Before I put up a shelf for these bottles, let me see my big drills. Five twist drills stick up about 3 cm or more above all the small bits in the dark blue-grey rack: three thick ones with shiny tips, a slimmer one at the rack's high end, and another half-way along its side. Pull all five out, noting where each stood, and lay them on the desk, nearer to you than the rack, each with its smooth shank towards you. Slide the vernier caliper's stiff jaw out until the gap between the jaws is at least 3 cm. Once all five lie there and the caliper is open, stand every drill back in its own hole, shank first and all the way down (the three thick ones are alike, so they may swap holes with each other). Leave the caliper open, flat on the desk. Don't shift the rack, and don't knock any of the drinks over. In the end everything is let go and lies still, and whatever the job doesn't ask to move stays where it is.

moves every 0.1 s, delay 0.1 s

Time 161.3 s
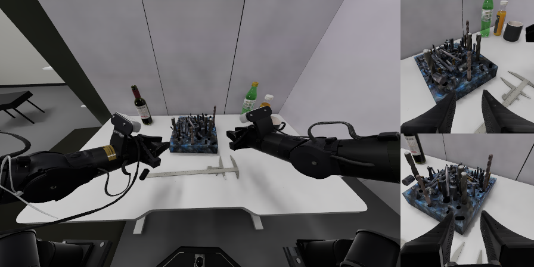C543 R528570325456544578587499550032 L471568312555543572580500439031

hold
hold
hold
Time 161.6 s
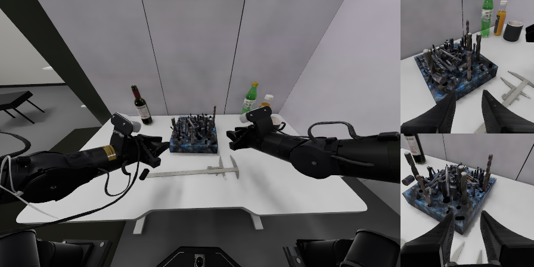C543 R528570325456544578587499550032 L471568312555543572580500439031

done
